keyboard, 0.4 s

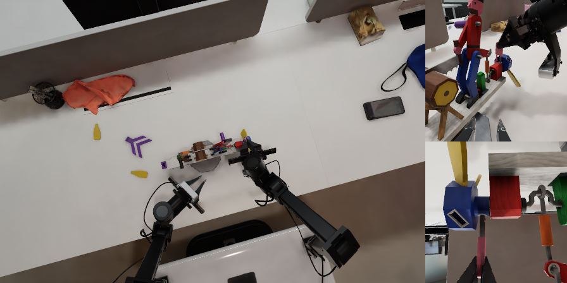R 122 1201 197, -22 60 77, -97 -4 -25, 6. L -40 1198 56, 70 16 70, 71 -1 -71, 19. Camera 1353, 0 99 16, 100 0 0

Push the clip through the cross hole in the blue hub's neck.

R> f3 x6
